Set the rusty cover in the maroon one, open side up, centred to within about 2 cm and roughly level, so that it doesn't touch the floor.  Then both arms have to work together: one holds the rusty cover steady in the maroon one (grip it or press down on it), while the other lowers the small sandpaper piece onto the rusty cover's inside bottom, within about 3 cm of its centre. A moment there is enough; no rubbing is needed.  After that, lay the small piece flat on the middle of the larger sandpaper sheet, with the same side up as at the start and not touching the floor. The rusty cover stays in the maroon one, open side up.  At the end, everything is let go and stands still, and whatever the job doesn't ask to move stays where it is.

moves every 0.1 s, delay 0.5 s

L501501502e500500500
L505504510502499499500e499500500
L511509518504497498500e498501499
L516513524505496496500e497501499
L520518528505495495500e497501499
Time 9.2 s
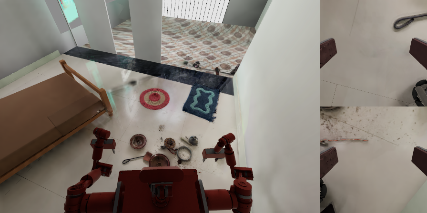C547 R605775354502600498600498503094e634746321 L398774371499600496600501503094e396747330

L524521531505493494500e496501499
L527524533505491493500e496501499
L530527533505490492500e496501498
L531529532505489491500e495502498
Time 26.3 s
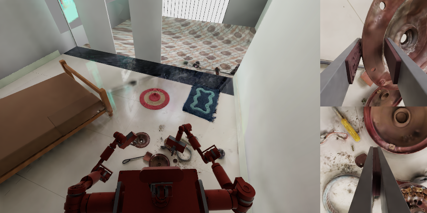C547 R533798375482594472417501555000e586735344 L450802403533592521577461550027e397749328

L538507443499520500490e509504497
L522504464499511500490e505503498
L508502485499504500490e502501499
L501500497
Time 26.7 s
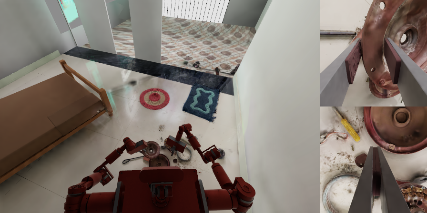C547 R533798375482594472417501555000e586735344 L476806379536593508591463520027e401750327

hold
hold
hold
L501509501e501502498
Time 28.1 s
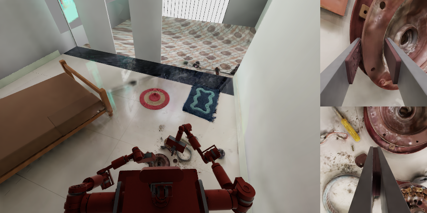C547 R533798375482594472417501555000e586735344 L487817364537593500593463503027e405753324

L500503500e503504495
L500503500e503504495
L500502499
L500502499
L500502500
L500502500
L500503500
L500502500
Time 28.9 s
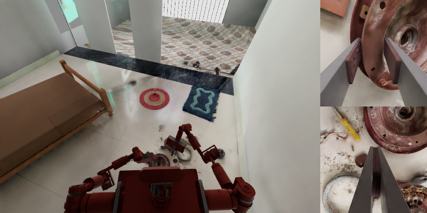C547 R533798375482594472417501555000e586735344 L487818364537593500593463503027e406754323

L500502500
L500502500
L500503499
L500503499
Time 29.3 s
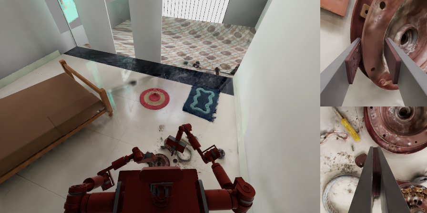C547 R533798375482594472417501555000e586735344 L487819364537593500593463503027e406754323

L500502500
L500502500
L500503500
L500503500
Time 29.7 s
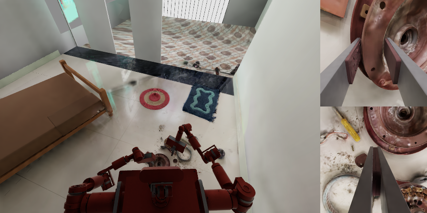C547 R533798375482594472417501555000e586735344 L487819364537593500593463502027e406754323

L500503499
L500500500
L500500500
hold
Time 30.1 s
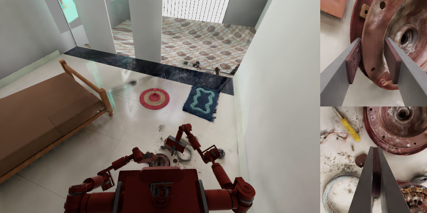C547 R533798375482594472417501555000e586735344 L488820365538593500593462502027e406754323

L499500499
L499499499
hold
R503505499497507503540
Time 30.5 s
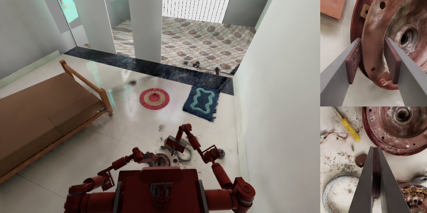C547 R533798375482594472417501555000e586735344 L488820365538592500592462502027e406754323

R504510498494513505540
R506513498493515506534
R505512498493515506514
R506512498493516507500
R505511499494516507500
R506512499495515507500
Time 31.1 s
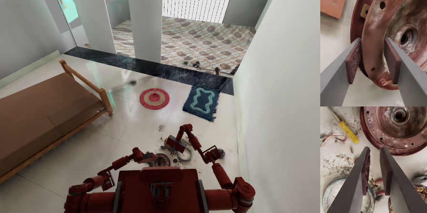C547 R534799375476593470422500563032e588736343 L488820365538592500592462502027e406754323

R505512499495515508500
R505513498495516508500
R505512498496515508500
R504507498497509505500
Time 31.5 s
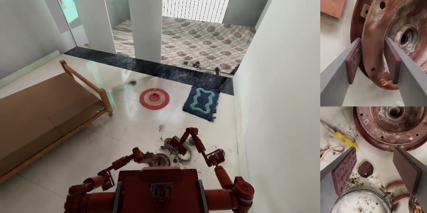C547 R536804375460586469439501579045e595742339 L488820365538593500592462502027e406754323

R504506499498508505500
R503507500498510506500
R504509498498510505500
R503507499499509505500
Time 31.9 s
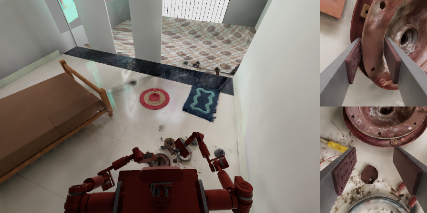C547 R537809374444579474458500591045e601749332 L488820365538593500592462502027e406754323

R502507499499508505500
R503506499498508505500
R503505499499507504500
R502505500499506504500
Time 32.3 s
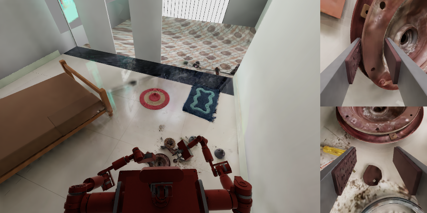C547 R538812374435573479470500595046e605754325 L488820365538593500592462502027e406754323

R502505499499506504500
R502504499500506503500
R502504499500505502500
R501504500500504503500
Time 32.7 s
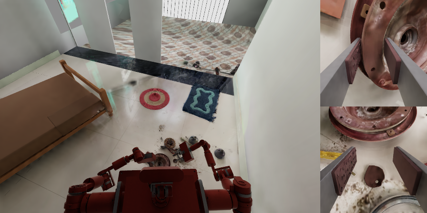C547 R539814374429569486481500598046e607757319 L488820365538593500592462502027e406754323

R501503500499504503500
R501502500499503502500
R502502500500503501500
R501502500500503501500
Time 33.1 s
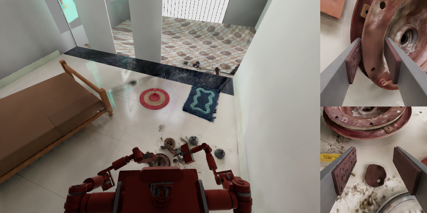C547 R540816374424565492489500599046e609760315 L488820365538593500592462502027e406754323

R501502499500503502500
R501502500500503502500
R501503500500503502500
R501502500
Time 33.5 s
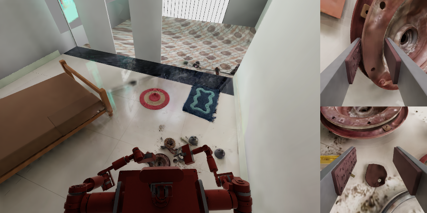C547 R540817374422563495494501600046e609761312 L488820365538593500592462502027e406754323

R501502499500502501500
R501502500500503502500e496503492
R501503499500503502500
R501502499500503502500
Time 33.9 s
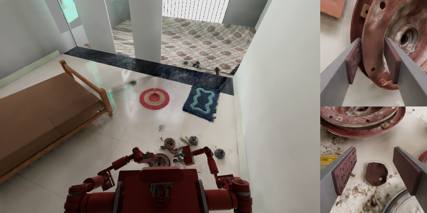C547 R540818374420560499499501600046e609762309 L488820365538593500592462502027e406754323

R501502499500503502500
hold
hold
hold
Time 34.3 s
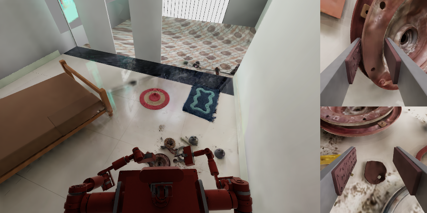C547 R541818374419558502503501600046e609763307 L488820365538593500592462502027e406754323

hold
hold
R500501501
R500502501
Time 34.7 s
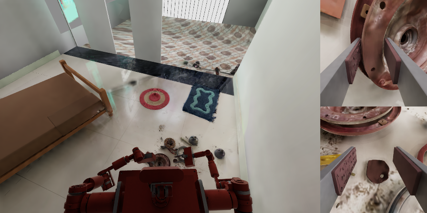C547 R541819374418557504505501600046e609764305 L488820365538593500592462502027e406754323

R500502501
R500502501
R500502501
R500502501500501499500
R500502500
R500502501
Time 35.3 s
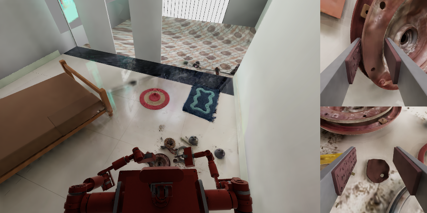C547 R541820374418557504505501600046e609764305 L488820365538593500592462502027e406754323

R500502500
R500502501
R500503500
R500502500
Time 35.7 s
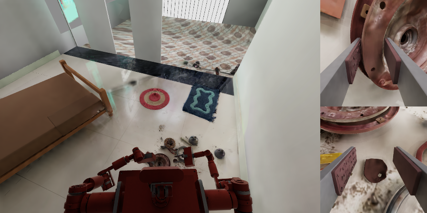C547 R541820375418557505506500600046e609764305 L488820365538593500592462502027e406754323

R500502500
R500503500
R500503501
R500502501
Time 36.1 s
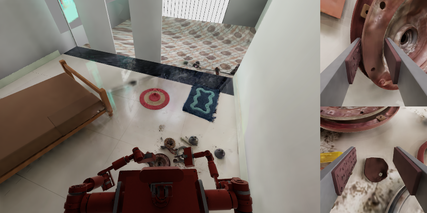C547 R541821374418558505506501600046e608764305 L488820365538593500592462502027e406754323

R500502500
hold
R500502500
R500502501
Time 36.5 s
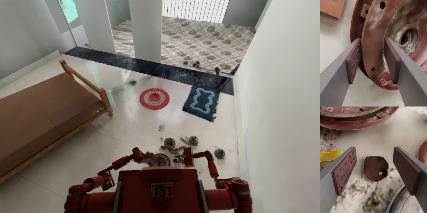C547 R541823375418558505506501600046e608764305 L488820365538593500592462502027e406754323

R500502501
R500502500
R500503500
R500503500
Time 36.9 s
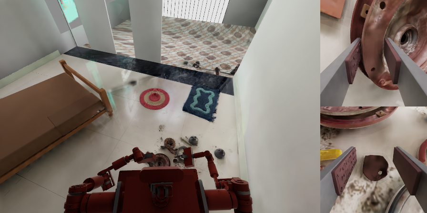C547 R541823375418558505506501600046e608763306 L488820365538593500592462502027e406754323

R500502500
R500502500
R501502500
R500502500
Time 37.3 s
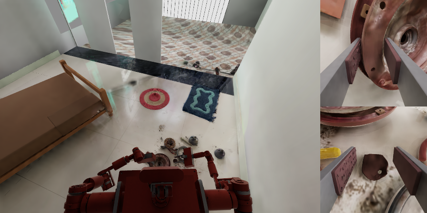C547 R541824375418558505506501600046e608763306 L488820365538593500592462502027e406754323

R500503501
R500503501
R500502500
R500502500
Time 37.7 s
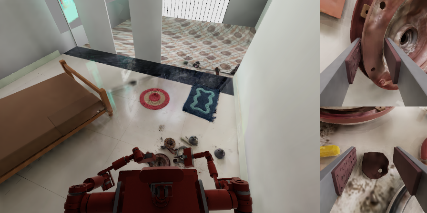C547 R541825375418558505506501600046e608763306 L488820365538593500592462502027e406754323

R500502500
hold
R500501500
R500502500
